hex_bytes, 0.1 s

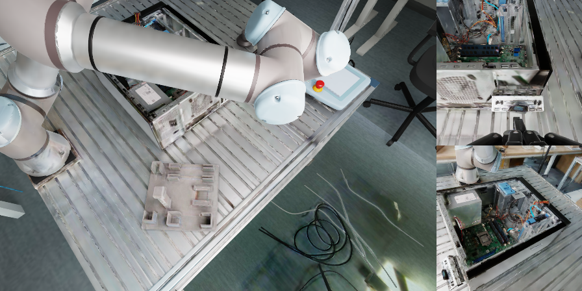R 92 562 490, -40 81 43, 74 0 67, 0. Camera 728, 0 89 45, 100 0 0

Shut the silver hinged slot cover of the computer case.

7EA801884800800800FFE
